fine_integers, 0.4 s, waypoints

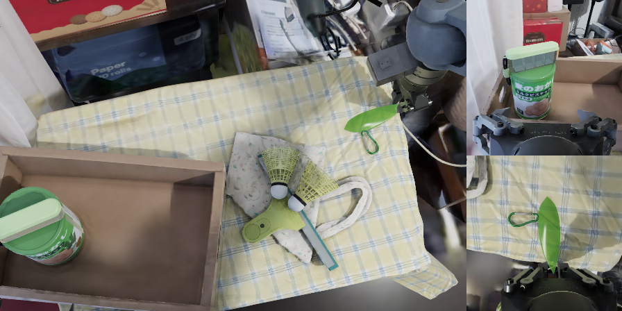R 524 -312 12, 0 -5 -100, 100 10 0, 15. L 304 328 143, 79 -22 -58, -27 -96 1, 103. Camera 172 68 1098, 29 -6 -96, -22 -98 0
52377,-31212,1177,20844,23035,-485,1503,30406,32823,14261,26550,-3534,13754,10320

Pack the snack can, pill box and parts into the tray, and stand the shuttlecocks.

52264,-28337,14294,20855,23039,-511,254,30406,32823,14261,26550,-3534,13754,10320
